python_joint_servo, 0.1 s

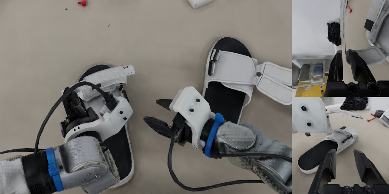R joints -40 -45 28 -19 55 39 8, 329 -10 100, 56 75 -35, 80 -60 -1, 35. L joints -79 46 -75 -15 -94 72 91, 369 139 117, 92 30 -24, -16 -26 -95, 12. Camera 83 28 661, 45 -4 -89, -8 -100 0
right.servo_j([-0.700, -0.780, 0.483, -0.325, 0.959, 0.677, 0.147])
right.gripper.move(0.035)
left.servo_j([-1.382, 0.809, -1.309, -0.262, -1.637, 1.260, 1.582])
left.gripper.move(0.012)

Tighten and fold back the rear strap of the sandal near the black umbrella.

right.servo_j([-0.700, -0.795, 0.473, -0.297, 0.945, 0.652, 0.180])
left.servo_j([-1.385, 0.836, -1.327, -0.316, -1.531, 1.259, 1.477])
left.gripper.move(0.017)
